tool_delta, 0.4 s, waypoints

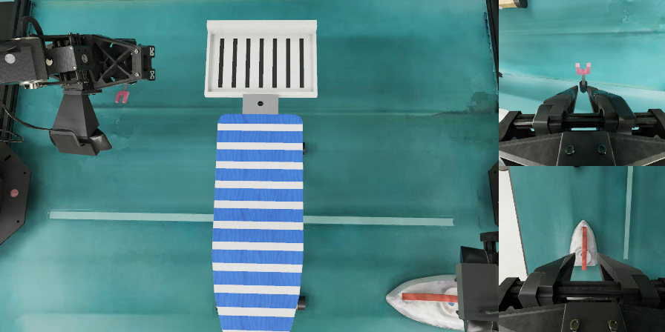R 273 679 10, -35 94 2, 6 0 100, 31. L -186 667 351, 31 85 44, -95 26 17, 12. Camera 799, -1 96 27, 100 1 0

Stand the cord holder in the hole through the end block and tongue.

R500500500500500500501 L484416427511535438488
